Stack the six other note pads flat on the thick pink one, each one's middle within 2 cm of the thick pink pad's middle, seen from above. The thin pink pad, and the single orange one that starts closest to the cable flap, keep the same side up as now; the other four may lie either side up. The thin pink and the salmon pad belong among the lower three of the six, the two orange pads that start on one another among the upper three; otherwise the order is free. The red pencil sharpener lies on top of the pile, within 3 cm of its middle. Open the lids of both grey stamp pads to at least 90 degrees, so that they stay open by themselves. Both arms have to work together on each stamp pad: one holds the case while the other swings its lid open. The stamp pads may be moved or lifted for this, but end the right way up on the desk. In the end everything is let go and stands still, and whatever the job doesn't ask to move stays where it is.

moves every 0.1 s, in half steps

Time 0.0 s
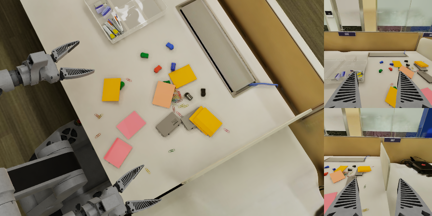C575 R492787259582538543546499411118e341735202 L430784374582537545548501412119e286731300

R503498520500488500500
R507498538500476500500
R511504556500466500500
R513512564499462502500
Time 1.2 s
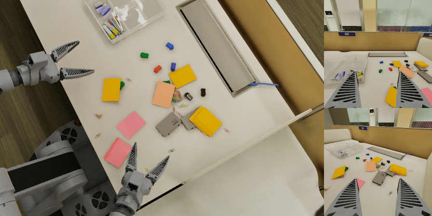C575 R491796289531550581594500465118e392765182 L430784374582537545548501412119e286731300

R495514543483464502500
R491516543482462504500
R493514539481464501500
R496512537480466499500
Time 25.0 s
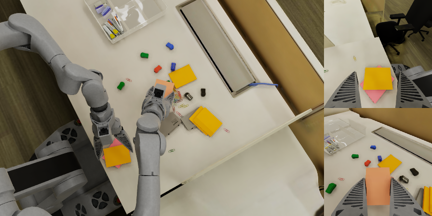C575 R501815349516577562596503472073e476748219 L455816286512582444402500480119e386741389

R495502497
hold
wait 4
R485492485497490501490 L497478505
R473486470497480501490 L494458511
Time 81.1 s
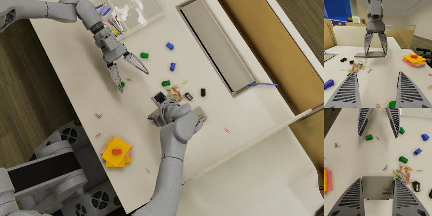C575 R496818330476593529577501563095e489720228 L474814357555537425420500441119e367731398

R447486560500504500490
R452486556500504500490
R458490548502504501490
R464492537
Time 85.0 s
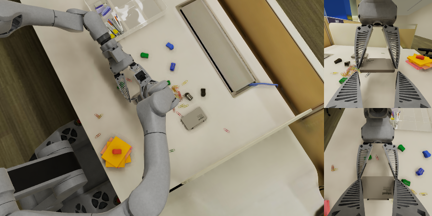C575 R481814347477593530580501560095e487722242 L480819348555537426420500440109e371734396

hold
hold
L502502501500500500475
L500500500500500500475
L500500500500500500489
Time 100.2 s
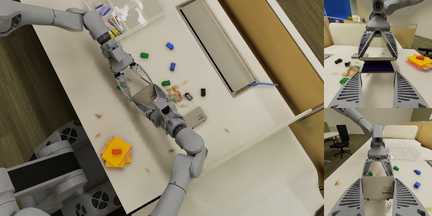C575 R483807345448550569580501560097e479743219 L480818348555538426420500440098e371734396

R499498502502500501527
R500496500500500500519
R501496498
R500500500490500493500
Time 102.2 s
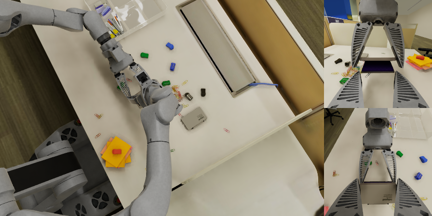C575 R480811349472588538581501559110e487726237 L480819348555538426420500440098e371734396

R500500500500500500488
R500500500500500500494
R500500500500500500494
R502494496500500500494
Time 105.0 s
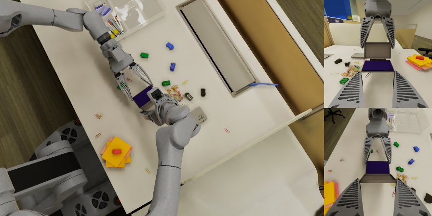C575 R492806333472588538580500560105e488723222 L480818348555538426420500440094e371734396

R502504496
R501504498
hold
hold
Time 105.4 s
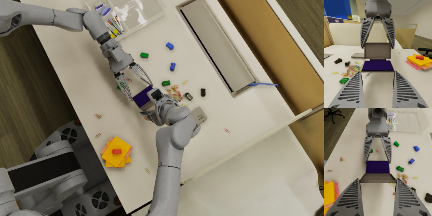C575 R492806332472588538581500559105e488723222 L480819348555538426420500440094e371734396

hold
hold
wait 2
L501500498500500500527
L501500498500500500527
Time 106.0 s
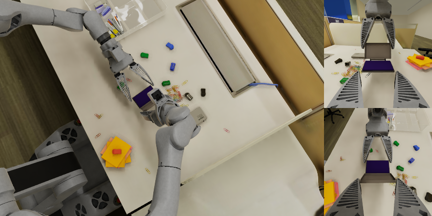C575 R492806332472588538581501559105e488723222 L480819348555538426420500440109e371733396

L495496504500500500519
L493494510
L479484527
L468476542
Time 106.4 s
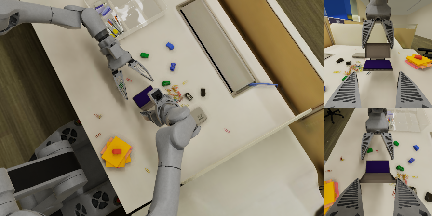C575 R492806332472588538581501559105e488723222 L477817352555538426420500440119e369732397

R495506509 L464470551
R491514516 L464468551
R482532533 L476478532
R475544543 L492490511
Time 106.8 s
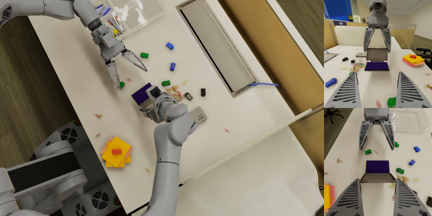C575 R490810337472588538581500559105e487725225 L472812360555538426420500440119e365728399

R472554539 L499496497
R477560531 L499496497
R487552516 L499496497
R493538505
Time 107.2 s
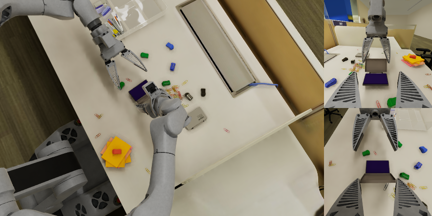C575 R487819342472588538581500559105e486730231 L472812360555538426420500440119e365728399

R498526499
R498518499
R498512499
R499510497
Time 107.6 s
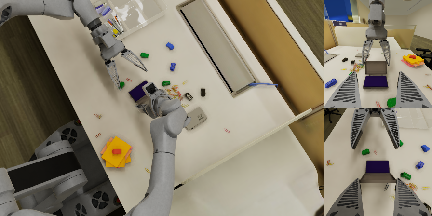C575 R487821342472588538581500559105e485731232 L472812359555538426420500440119e365728399

R499508497500500500515
R501508498500500500515
R502502496500498500511
R502498496
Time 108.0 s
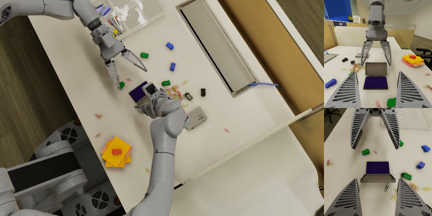C575 R486822343471588538581500559117e485731231 L472812359555538426420500440119e365728399

R507484490
R513468484
R516454483
R515450485
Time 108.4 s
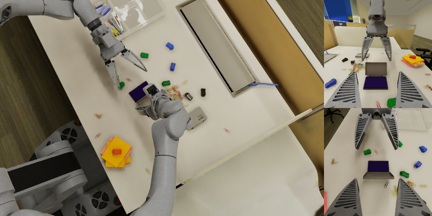C575 R488816340471588538580500560117e486729229 L472812359555538426420500440119e365728399

R514456487
R509470491
R508474493
R506476494
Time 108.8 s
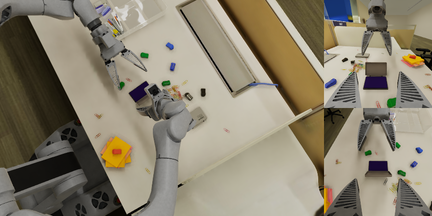C575 R489811338472588538580500559117e487726227 L472812359555538426420500440119e365728399

R506476497e501496498
R505480496
R504490493 Le511494501
R502494492 Le511494501
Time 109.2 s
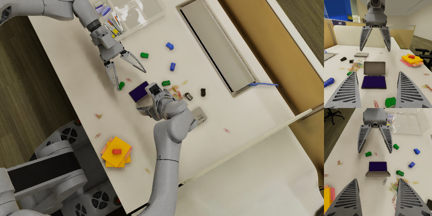C575 R490807337471588538580500559117e488725226 L471812359555538426420499440119e365728399

R505490496 L508492507
R506486497 L504498505
R506486497 L498508499
R504490497 L498506499
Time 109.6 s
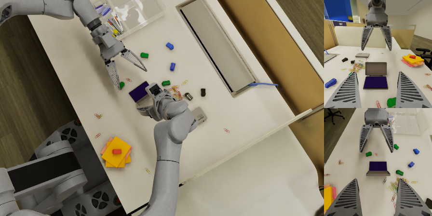C575 R490806337471588538580500559117e488724226 L472812359555538426420500440119e366727399

R503494499
R503496499
R503496499
R503496499
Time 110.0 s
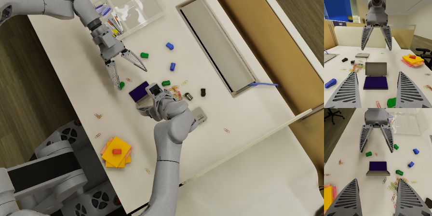C575 R491805337472588538580500559117e488724226 L472812359555538426420500440119e366727399

hold
hold
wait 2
R520496493498502499500 L508484489
R541492488496504498500 L519468478
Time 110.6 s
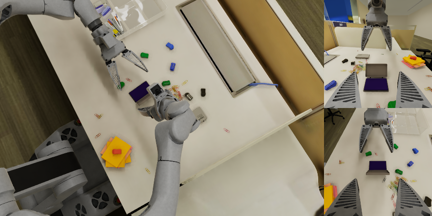C575 R493804336472588537581501559117e488723226 L473810358556538426420500440119e366726399

R562500481496506498500 L530462466500506500500
R568510480496506495500 L538464459500510500500
R570516479496504495500 L543462450500520500500
R568516480497504496500 L542460448503528499500
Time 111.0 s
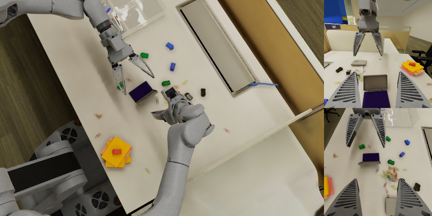C575 R506805332475590536584501555117e488722227 L480803350548538421415499448119e372725399

R570516479497504496500 L547474446503524499500
R569518478495504497500 L547488439501520498500
R568516480495504497500 L530504448500512500500
R567516481496504495500 L519510460
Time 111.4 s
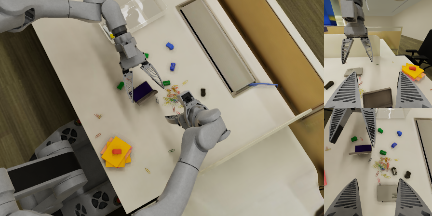C575 R520808327478591535586501551117e488723230 L487801340539537416409501458119e383727397

R541512488e502488513 L506512480
R533514488496502498500e501488514 L499506493
R541508495 L496506498
R540512494499502497500 L496506498
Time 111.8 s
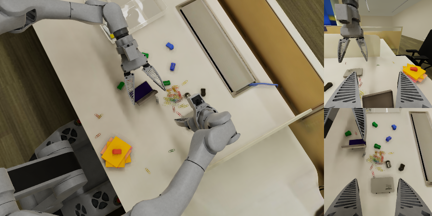C575 R529810325480592534587501549117e489722234 L488801338539537416409501458119e384727396

R521514495 L496506498
R507524495 L496506500
R502530496 L496504498e509490500
R499532497 Le511488501
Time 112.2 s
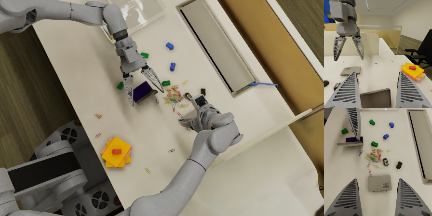C575 R531812325481592534587500549117e488723236 L487803338538538416409499458119e385727396

R499530497497500501500e499498511 L508486507
R501526498e500496509 L504494502
R507508508
R503508506
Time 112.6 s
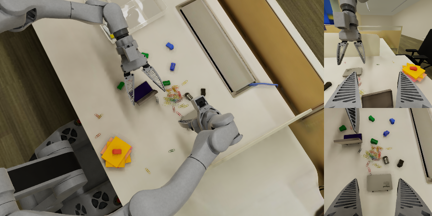C575 R532816324481592533588501548117e488723238 L488802338539538416409500458119e385726396

R499514502
R497518501
R496516500
R496512500
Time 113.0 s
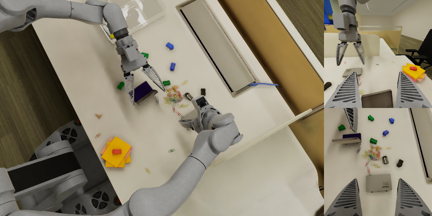C575 R532817325481592533588501548117e488723239 L488802338539538416409500458119e385726396

R496510498
R496510498
R495510497
R495510497
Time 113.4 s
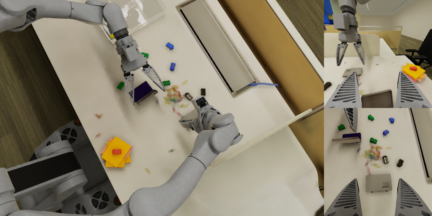C575 R532818325481592533588501548117e487724239 L488802338539538416409500458119e385726396

R496506500
R497504501
hold
hold
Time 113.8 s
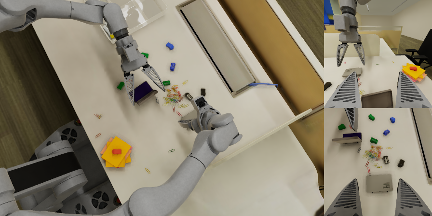C575 R532818325481592533587501549117e487724239 L488802338539538416409500458119e385726396

hold
hold
R503522504499494497491
R505542507499488497491
R498552508500490500492
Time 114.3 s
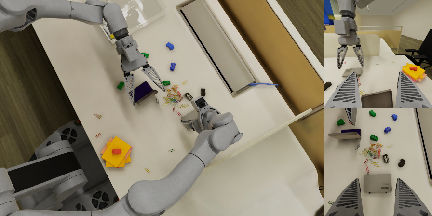C575 R533823325481593532585500552108e485727244 L488802338539538416409500458119e385726396

R492550511
R491536509
R492522507
R495512504
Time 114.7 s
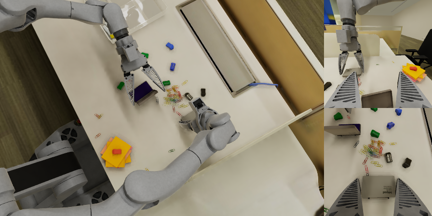C575 R531830326480593532584500554107e482732249 L488802338539538416409500458119e385726396

R500506504
R503502504
hold
hold
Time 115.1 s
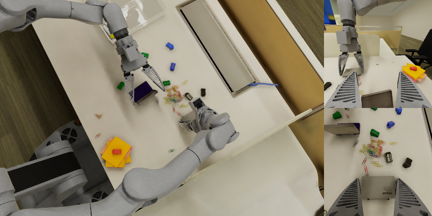C575 R532831327480593532584500554107e481733251 L488802338539538416409500458119e385726396

R500498500
R500498500500500500491
R500498500500500500491
R500500500500500500483
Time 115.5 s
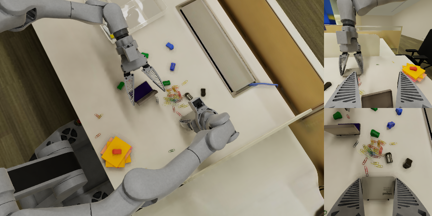C575 R531831327480593532584500554097e481733251 L488802338539538416409500458119e385726396

R503500499500502500483
R501500498500500500483
R500500500500500500491
R499500502500500500491
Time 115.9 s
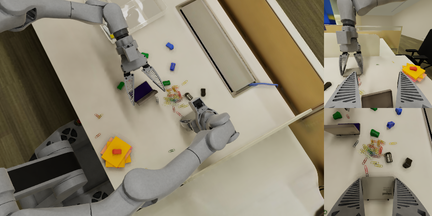C575 R531831327480593532584500554096e482733250 L488802338539538416409500458119e385726396

R500500500500500500491
R500496500
R500490500e510480494
R500468500e522460476
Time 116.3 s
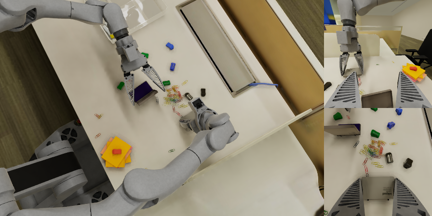C575 R530830327479593532584501554096e483730248 L488802338539538416409500458119e385726396

R502446501
R485422503501504498490
R464414499500506500490
R448428495500508500490
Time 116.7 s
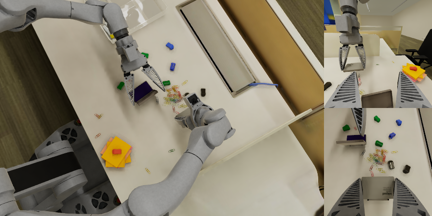C575 R524817327480593532585501552096e489719237 L488802338539538416409500458119e385726396

R444452495501510498490
R439466492498508499490
R439466492497508501490
R437466495500508500490
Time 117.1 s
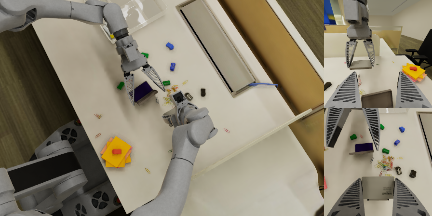C575 R512811327482593532588501547096e490712227 L488802338539538416409500458119e385726396

R438468496500508500490
R461476497
R470480497500504500490
R466480500
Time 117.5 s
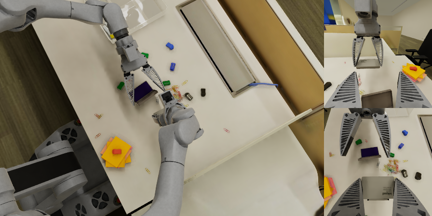C575 R503807326483593533590500545096e490709223 L488802338539538416409500458119e385726396

R464478499500504500490
R473482499e499504490
R478486499500504500490e499508490
R479498493
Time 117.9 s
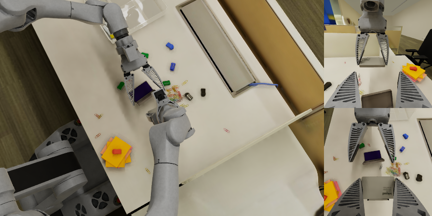C575 R498803327484593534590500543096e490709221 L488802338539538416409500458119e385726396

R479498493
R483496498
R487496500499502502490
R487494500
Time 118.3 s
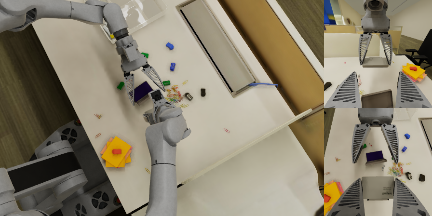C575 R495803326484593533591500542096e490709220 L488802338539538416409500458119e385726396

R487494500502502501490
R487494500
R490496497
R495500497
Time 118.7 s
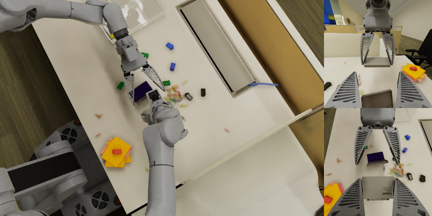C575 R494802326485593534591500542096e490709220 L488802338539538416409500458119e385726396

R496500498
hold
hold
hold
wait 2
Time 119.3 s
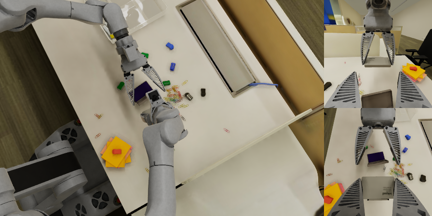C575 R493802326484593534591500541096e490709219 L488802338539538416409500458119e385726396

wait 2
L507506483500500500491
L513512468500500500491
L510512465
L505514469
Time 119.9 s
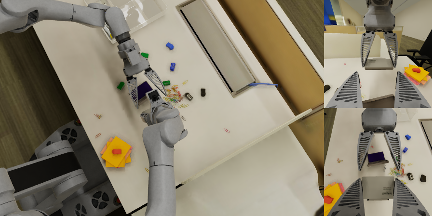C575 R493802326484593534591500541096e490709219 L491802334540538416409501457109e387727396

L504516471
L504514472
L502512476
L501512482
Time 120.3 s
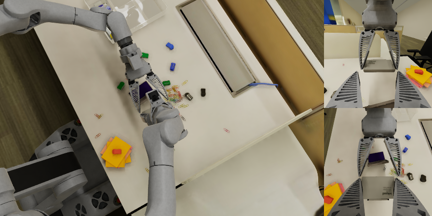C575 R493802326484593534591500541096e490709219 L492804331540538416409501458109e388728395

L500512484
L500512484
L500512487
L497510489
